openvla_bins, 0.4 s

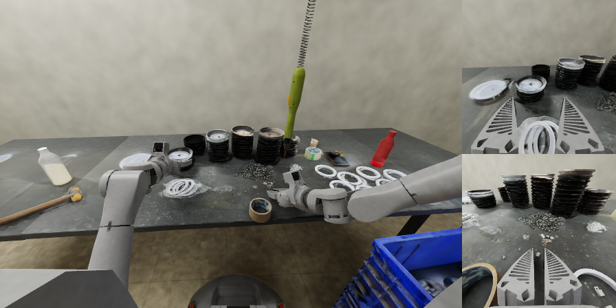R 190 176 786, -29 11 95, 94 -18 30, 25. L -252 34 790, 0 -9 100, 100 0 0, 118. Base. Camera 567, -1 -87 -50

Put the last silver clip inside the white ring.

126 129 133 128 128 128 54 128 128 128 128 128 128 252 128 128 128
